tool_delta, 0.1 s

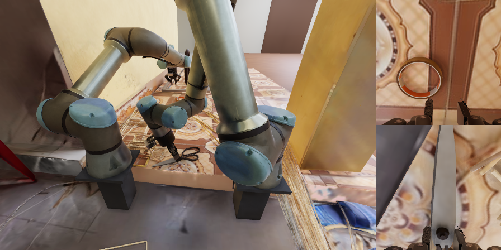R -53 507 578, 31 94 13, -41 1 91, 26. L -121 368 1358, 3 93 36, -100 0 8, 28. Camera 531, 0 50 87, 100 0 0

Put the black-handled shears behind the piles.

R498500496500500500475 L500500500500500500501
